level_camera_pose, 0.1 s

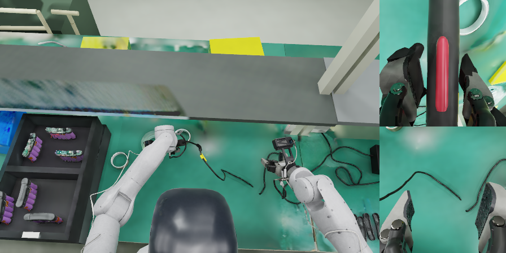R 325 1023 397, -28 69 67, 96 16 23, 71. L -71 1208 543, 8 94 32, -10 -32 94, 35. Camera 1376, 0 88 47, 100 0 0
R581756349472569567596516523071 L482802386508594532490468594035

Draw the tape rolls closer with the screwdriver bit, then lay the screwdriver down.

R581756349472569567596516523072 L482801382509595528491472596000
